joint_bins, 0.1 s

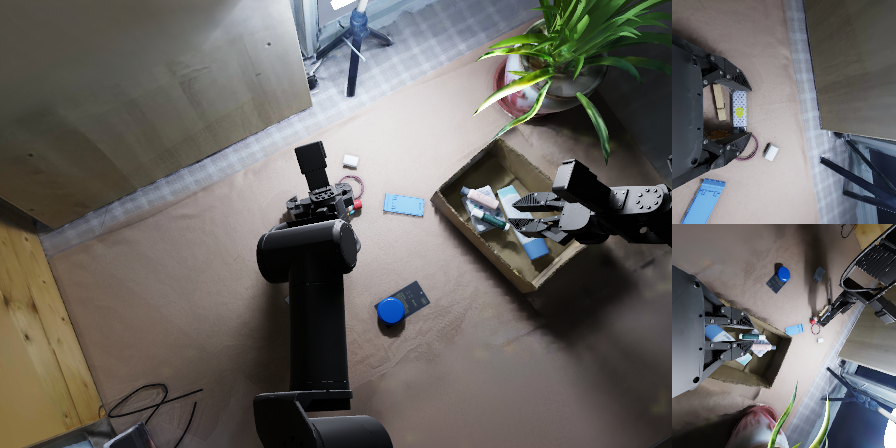R joints -39 -66 52 -127 -89 57 -27, 396 -168 142, 38 32 -87, 64 -77 0, 24. L joints -53 13 -51 -50 65 53 26, 618 116 13, 45 -9 -89, -18 -98 1, 80. Camera 365 207 994, 18 -10 -98, -46 -89 0

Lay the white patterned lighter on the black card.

128 128 128 128 128 128 128 58 123 125 127 135 127 129 125 169
